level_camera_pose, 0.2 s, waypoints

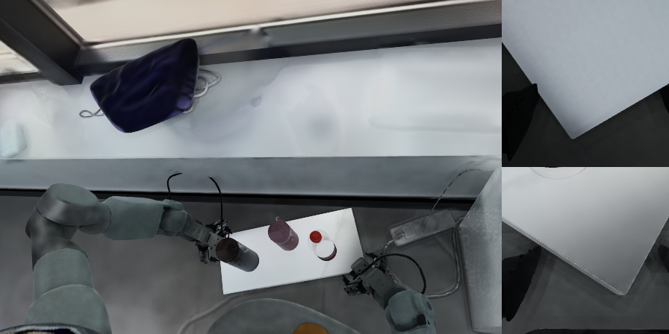R -74 1255 192, -42 75 50, 77 1 64, 92. L -488 1251 268, 22 97 -11, -46 0 -89, 92. Camera 1260, -28 88 39, 95 31 0
R482814298458575550577501564092 L378813317522597489454500411092

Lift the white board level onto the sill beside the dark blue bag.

R476812298457575551577501564092 L383812316521597489455500411092
